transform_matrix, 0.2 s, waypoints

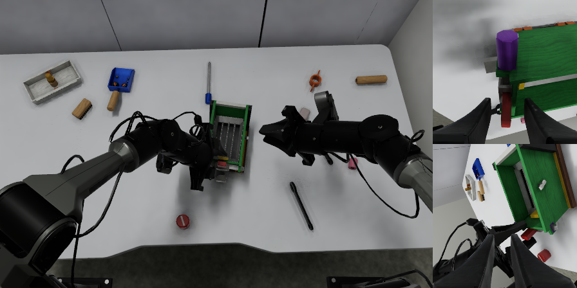R 316 -103 201, 37 74 -56, -40 -41 -82, 17. L 288 0 104, 10 -52 -85, 96 -16 21, 37. Camera 9 2 853, 40 0 -92, -1 -100 -1
right matrix: 0.836 -0.404 0.370 0.316 -0.528 -0.412 0.743 -0.103 -0.148 -0.816 -0.558 0.201; gripper: 0.017
left matrix: 0.246 0.964 0.101 0.288 0.839 -0.160 -0.520 0.000 -0.485 0.213 -0.848 0.104; gripper: 0.037

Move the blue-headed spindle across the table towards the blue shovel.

right matrix: 0.836 -0.406 0.370 0.316 -0.529 -0.411 0.743 -0.103 -0.150 -0.816 -0.558 0.201
left matrix: 0.247 0.964 0.094 0.285 0.835 -0.163 -0.526 0.007 -0.492 0.208 -0.846 0.122; gripper: 0.036
